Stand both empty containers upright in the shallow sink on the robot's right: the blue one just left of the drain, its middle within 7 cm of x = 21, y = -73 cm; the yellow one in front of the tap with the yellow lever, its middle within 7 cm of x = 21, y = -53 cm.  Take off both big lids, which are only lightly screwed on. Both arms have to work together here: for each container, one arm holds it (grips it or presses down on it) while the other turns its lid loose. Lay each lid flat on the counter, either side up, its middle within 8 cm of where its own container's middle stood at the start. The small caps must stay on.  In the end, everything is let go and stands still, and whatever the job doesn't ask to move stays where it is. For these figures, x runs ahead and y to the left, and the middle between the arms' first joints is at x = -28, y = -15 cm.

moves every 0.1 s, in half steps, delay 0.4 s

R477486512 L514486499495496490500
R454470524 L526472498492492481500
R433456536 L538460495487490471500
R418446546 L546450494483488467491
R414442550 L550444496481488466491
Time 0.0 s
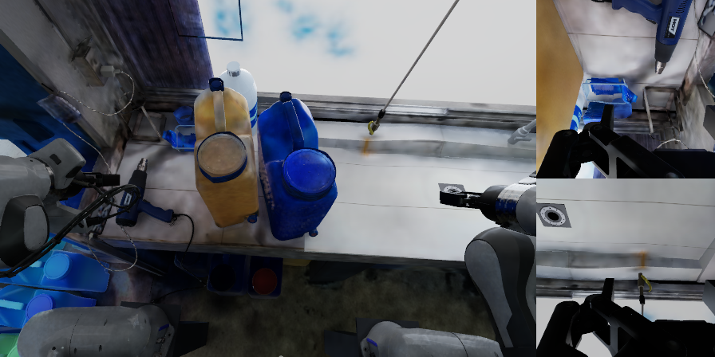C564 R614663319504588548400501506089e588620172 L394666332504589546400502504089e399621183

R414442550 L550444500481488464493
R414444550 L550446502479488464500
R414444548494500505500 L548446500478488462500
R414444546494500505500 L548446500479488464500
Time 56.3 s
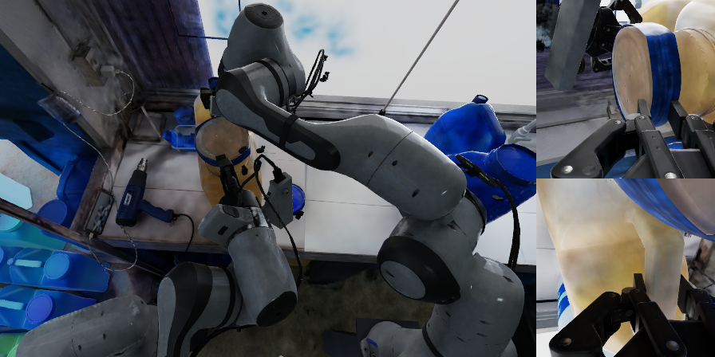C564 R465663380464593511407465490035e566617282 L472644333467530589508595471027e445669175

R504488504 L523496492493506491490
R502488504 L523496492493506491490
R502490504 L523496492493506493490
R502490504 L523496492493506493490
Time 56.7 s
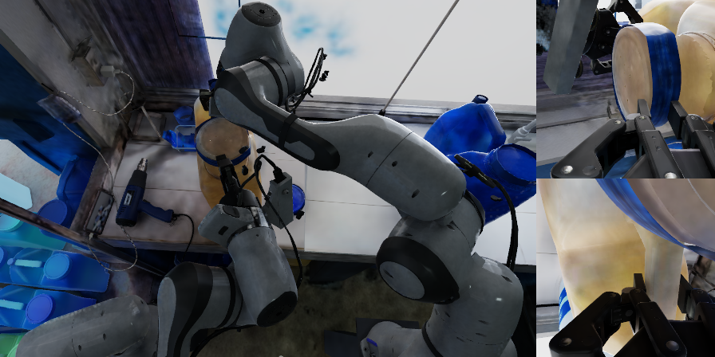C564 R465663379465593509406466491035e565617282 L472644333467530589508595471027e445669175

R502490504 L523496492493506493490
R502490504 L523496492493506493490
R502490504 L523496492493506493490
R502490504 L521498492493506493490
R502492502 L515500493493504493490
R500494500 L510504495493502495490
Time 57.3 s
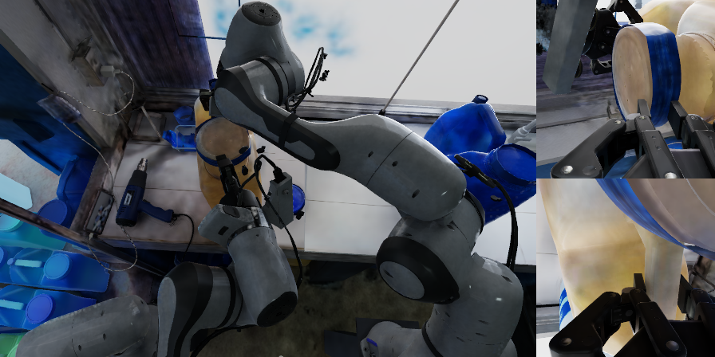C564 R465663379465593509406466491035e565617282 L472644333467530590508595471027e445668175

L504504498
L504504498
L502502498
hold
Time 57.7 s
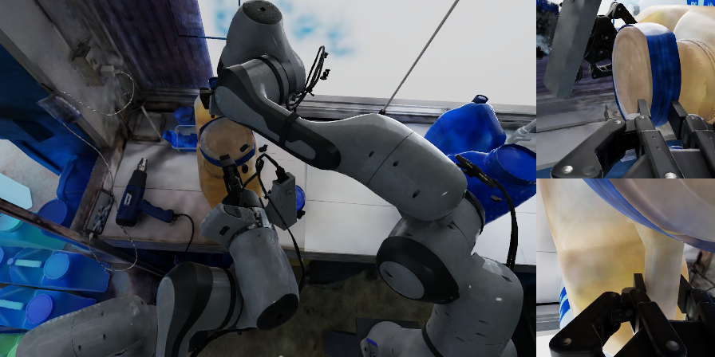C564 R465662379465593510406466491035e565617282 L475643332470532590510595469027e444666175

hold
hold
hold
hold
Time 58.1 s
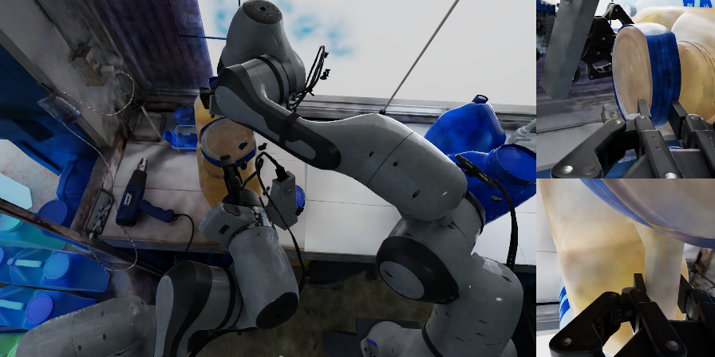C564 R465662379465593510406466491035e565617282 L475643332470534589510594468027e444665175

hold
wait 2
R507466489 L502480500500504500490
R512432479 L502458500500506500490
R519402468 L502438500498508500490e484446501
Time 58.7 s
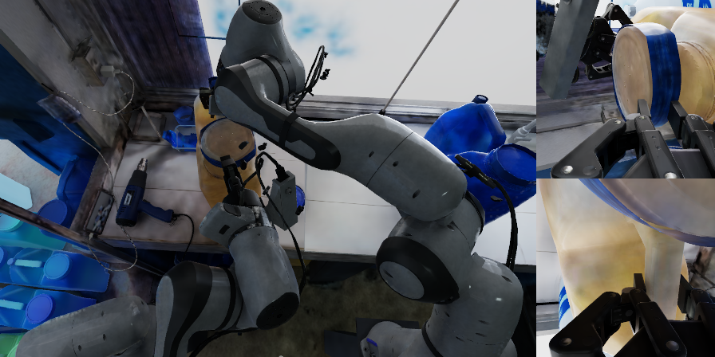C564 R465662379465593510406466491035e565617282 L475643332470534589510594467027e444665175

R523384462 L502428502498510500490e480432504
R543402460498502496490 L503432506496510502490
R561430462495506492490 L505440508494512503490
R572460469493506491490 L507452509494510505490
R584484476493508489490 L507470509496508504490
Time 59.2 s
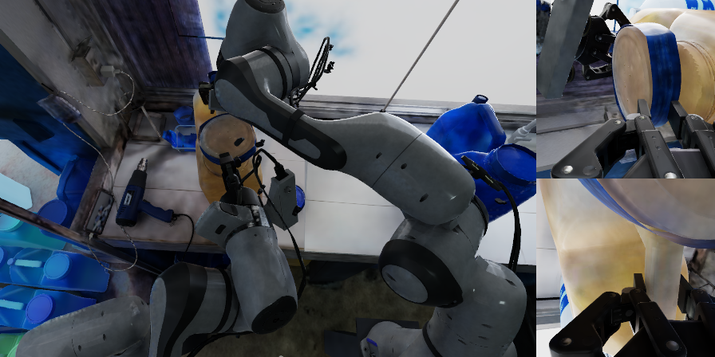C564 R467653377465593511406466490035e566615280 L475637331472534590511594468027e443663175

R597502479491510487490 L507484507499506506490e484460503
R605512479491510487490 L507492505501504506490e484468501
R586516478493508489490 L507496505501504506490
R588514476493508489490 L508496503
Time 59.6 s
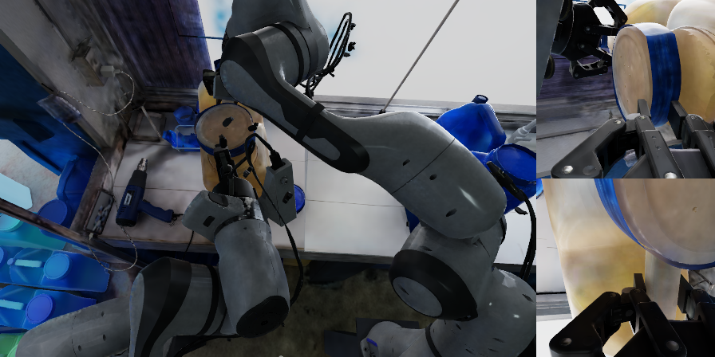C564 R474640372468594511405469491035e568611276 L475628331476536590512593466027e441656175

R592514470493506487490 L507496505
R601514467493506487490 L507496505
R584514472495504488490 L507494505
R588514474495504488490 L507494505
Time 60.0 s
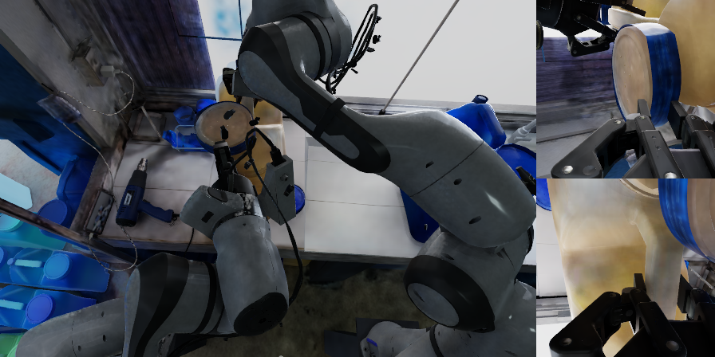C564 R486639371474596509403475497035e572607272 L475628331476537590510593464027e440652176

R594516473495504488490 L507494505e488482499
R602516473493504487490 L506492503e486480499
R586516476495502490490 L507494505
R588514476495500490490 L509494505
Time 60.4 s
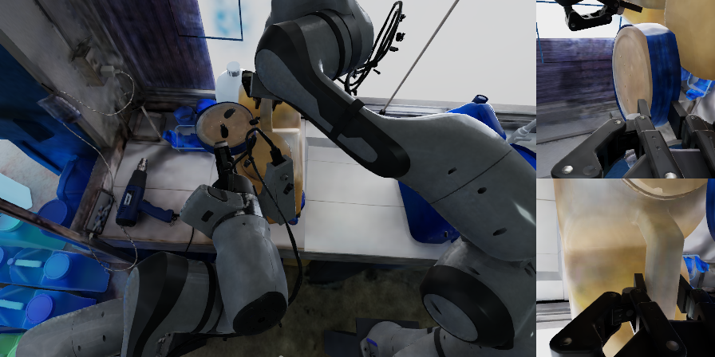C564 R499639368481598508402481502034e577603267 L475628331476538590510593464027e439651176

R590516476495500490490 L509494505
R600516475495500490490 L507494505
R580516479495500492490 L507492505
R583514481495498494469 L503522514
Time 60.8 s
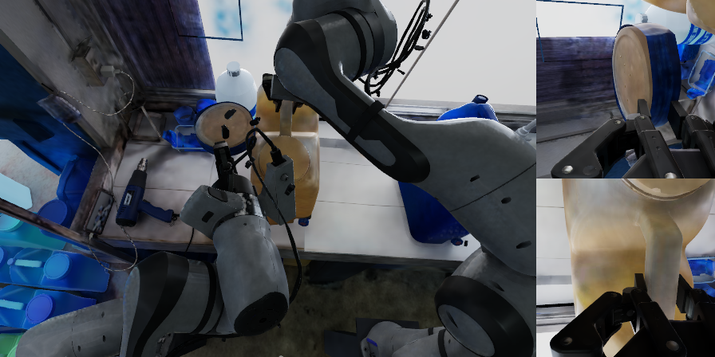C564 R510639366486599506401486505033e580601262 L474628331476537590510593464027e438650176

R587514480496498496470 L500550522502504502490
R599516481495498494470 L497578530500504500490e488486499
R583516485498498496470 L499572528e488486499
R585516484 L499578528500506500490
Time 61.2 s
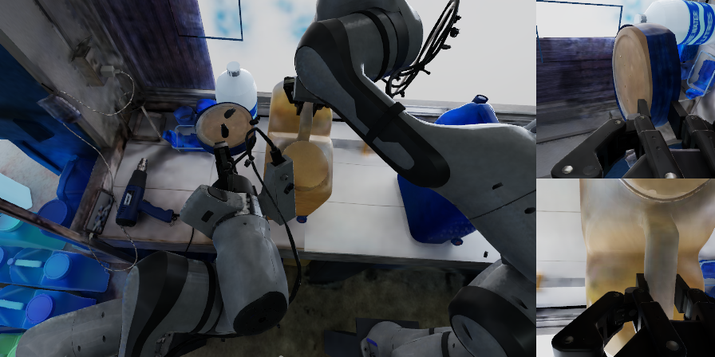C564 R523640364491599504401490507030e583598257 L474628331476538589510593463027e438650176

R585516482498496498490 L499582528500508500490
R593516484 L497592530500508500490
R577514485 L498578526500508500490
R581514487498496498490 L498580526500506498490
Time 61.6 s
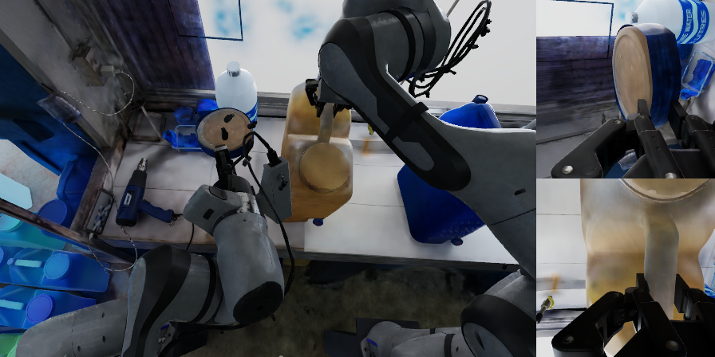C564 R536640363493600503401493508030e586596253 L473638335476540588510592461027e437648176

R583516485 L498582526500506498490
R589516486 L497592530500508498490
R575516485 L496574526502506498490
R579516487498496498490 L492576527502506498490
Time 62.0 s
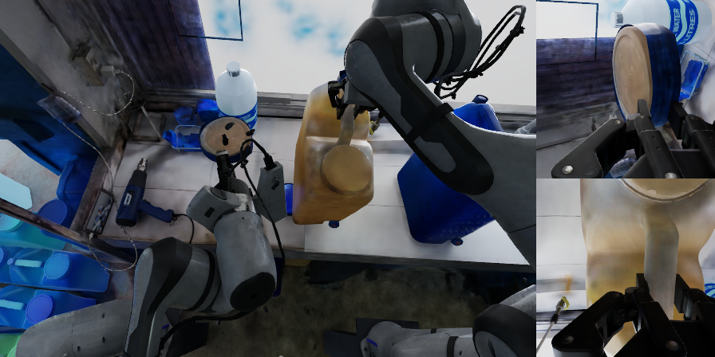C564 R547640362494600502401493508030e588595249 L472648338477542588509591459027e437647176

R581516485 L493578529502506498490
R589516486496496498490 L491588535500506498490
R573514487 L491572531
R579514487498496498490 L491576531e536496523
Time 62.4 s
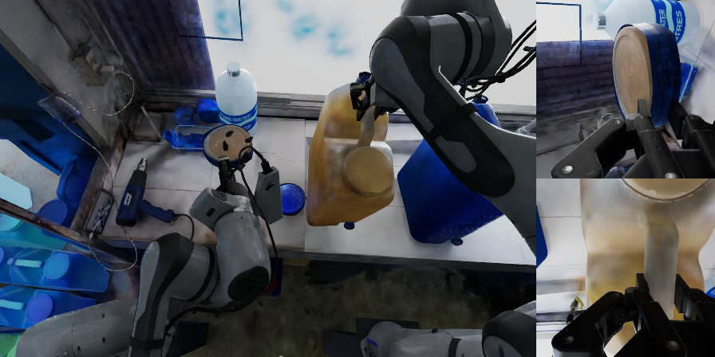C564 R559641361494600502401494508030e590595246 L471660341479544587509590457027e437645177

R581514487498496496490 L493580531e541498526
R591514486498494496490 L493590531502504498490
R575514487498494496490 L490570527
R579516489498494496490 L490572527
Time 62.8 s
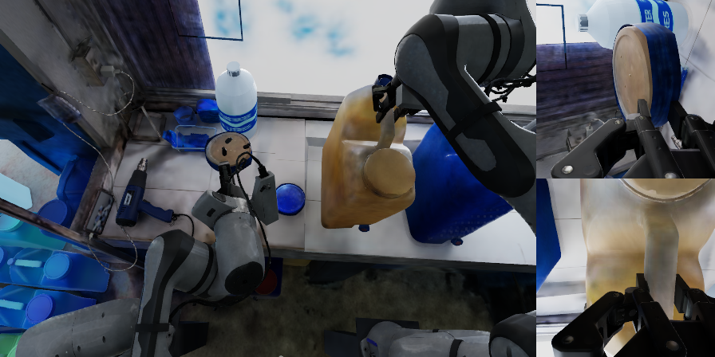C564 R571642360495600501401495509030e591594243 L470671343480546586509589455027e439642180

R579518489497496494490 L492578525e545504532
R587522488497496494490 L492590525
R573520489497496494490 L492574521
R563532490497496492490 L490572521
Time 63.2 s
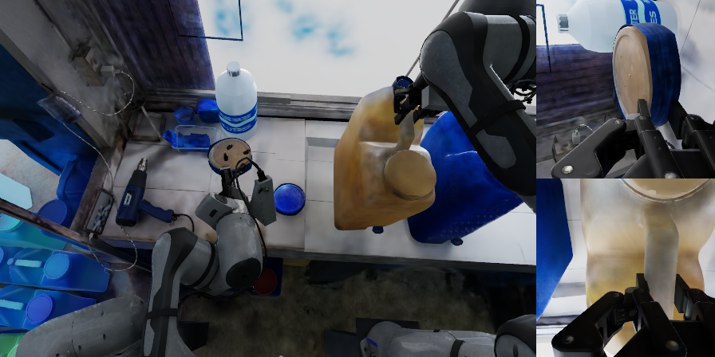C564 R582642359494600500401494509030e593594242 L469683346481548586509588453027e444641183

R551542491497494492490 L492576521
R545552492497494492490 L492588521504504500490
R538546497499494492490 L492572519
R530550501503496492490 L492572519e551530536
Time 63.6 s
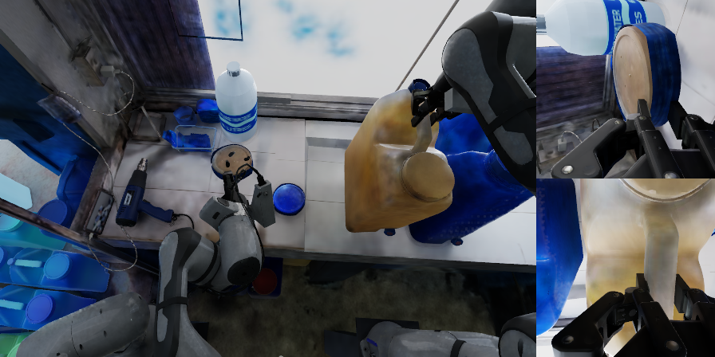C564 R592644358494600499401494509030e594594241 L469695348481548585510587453027e450641188

R522550502503496492490 L494576519e554538537
R516556503503494492490 L496588520
R514548501503494492490 L494568521506504503490
R517546507503494492490 L492566525507502505490
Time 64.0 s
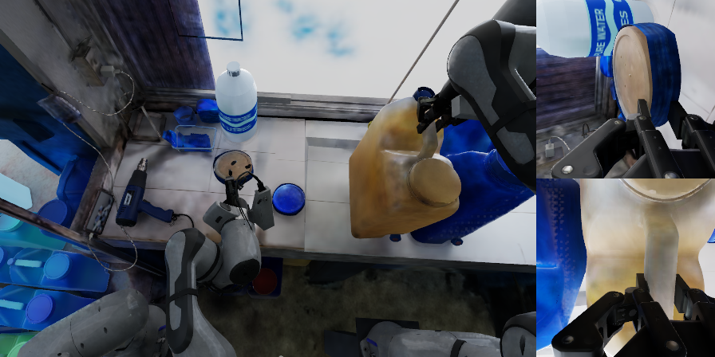C564 R597649357494600496401494509030e595594241 L469708350482549585510587453027e456643193

R517542513501494492490 L490568527508502503490
R518542518501494492490 L490580527508502503490
R518536518499496492490 L488564525510502503490
R521538532497496494490 L486568527510502505490e547580532
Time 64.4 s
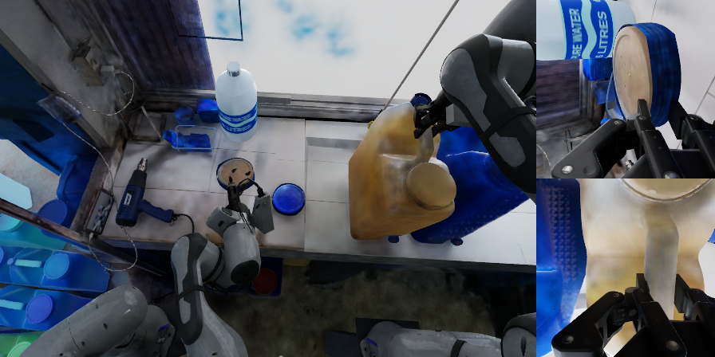C564 R598655357494600497401494509030e595594240 L470720350483550585511586451027e462646197

R524538544495494494490 L486572527512502503490
R525536550495494494490 L486570523510502505490
R526538562494494497490 L484568526511504509490
R526542568492494497490 L482556526511504509490
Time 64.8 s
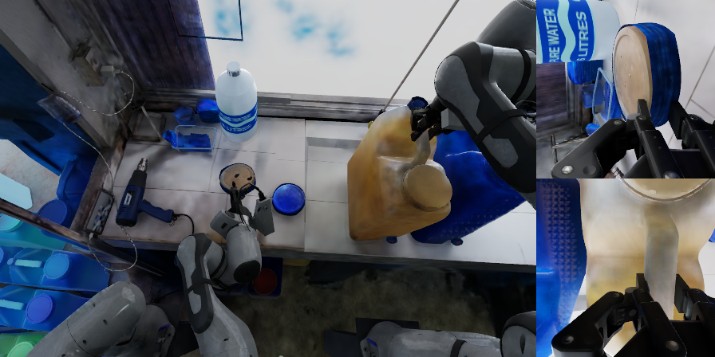C564 R598659358494600496401494509030e595594241 L470732352483551584511586450027e467650203

R523538560492494497490 L482538524511504507490
R523538556490494497490 L482530520510502505490
R521536550490494499490 L482522518510502503490
R520534544488492499490 L481518516510502503490
